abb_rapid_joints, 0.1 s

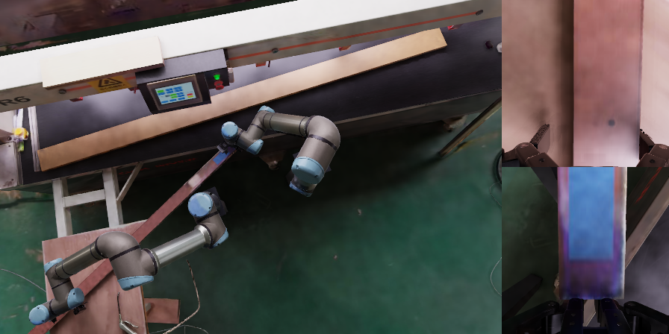R joints 128 -83 130 -137 -91 107, 245 47 12, 0 0 -100, 93 37 0, 14. L joints 183 -44 68 -114 -90 -198, -180 1062 11, 0 0 -100, 93 37 0, 88. Camera -140 110 1701, 14 -6 -99, -38 -92 0
T_ROB_R: MoveAbsJ [128.1,-83.3,130.2,-136.6,-90.5,107.1], vmax, fine, tool0;
T_ROB_R: g_MoveTo 14.4;
T_ROB_L: MoveAbsJ [183.3,-44.2,68.1,-114.2,-89.8,-197.5], vmax, fine, tool0;
T_ROB_L: g_MoveTo 87.6;

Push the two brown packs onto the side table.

T_ROB_R: MoveAbsJ [130.1,-82.2,128.8,-136.6,-90.2,108.7], vmax, fine, tool0;
T_ROB_R: g_MoveTo 14.3;
T_ROB_L: MoveAbsJ [183.7,-43.9,67.7,-114.1,-89.8,-197.6], vmax, fine, tool0;
T_ROB_L: g_MoveTo 87.5;
